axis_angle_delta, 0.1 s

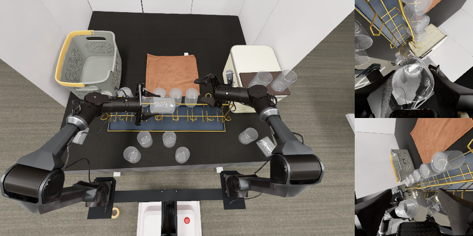R 373 -145 280, 44 75 -49, -33 -36 -87, 97. L 308 46 282, 21 -87 -45, 76 -14 63, 66. Camera 0 0 850, 40 -6 -92, -5 -100 4

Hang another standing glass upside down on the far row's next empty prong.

right position: -1.0 0.1 0.4; rotation: 0.70 0.60 -0.40 8.8; gripper: 9.8
left position: 1.2 -3.3 2.9; rotation: -0.97 -0.14 0.18 8.8; gripper: 5.5
